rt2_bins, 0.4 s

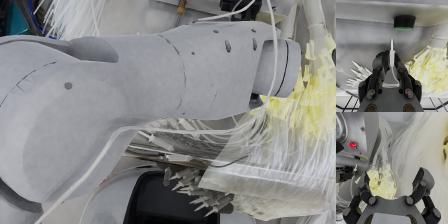R 457 -240 144, 79 12 -60, 17 -98 2, 121. L 432 -34 14, 21 0 -98, 1 -100 0, 11. Camera 284 69 763, 3 1 -100, 15 -99 0

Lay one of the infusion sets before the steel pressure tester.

0 128 128 128 128 128 128 0 128 128 128 128 128 128 200
